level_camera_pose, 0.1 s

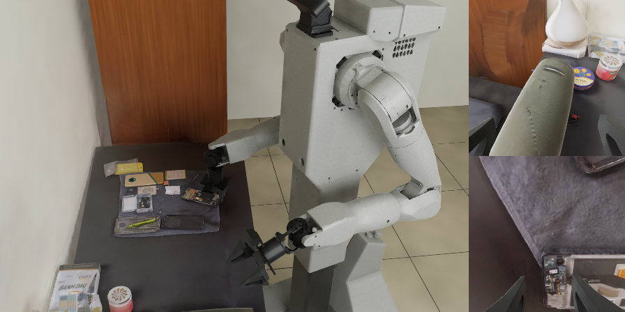R -71 1275 1564, 2 100 -1, -94 2 34, 39. L 6 1061 976, -85 38 -37, -39 1 92, 89. Base. Camera 1306, 0 56 83, 100 0 0
R482819641502600499406502534039 L502765494415538463461501592089 B500500500

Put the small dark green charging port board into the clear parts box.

R480818644500600501406499534039
